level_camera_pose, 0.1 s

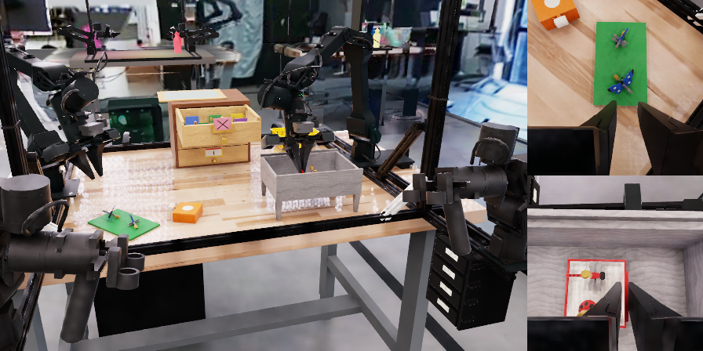R 93 398 1080, 11 88 -46, -97 0 -23, 3. L -397 390 1028, 38 89 -26, -55 0 -83, 18. Camera 503, 0 36 93, 100 0 0
R523600520511588454403500477003 L401597507538589474445500417018

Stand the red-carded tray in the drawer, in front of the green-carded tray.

R523594520511588455403500477000 L401598507538589475445500417018
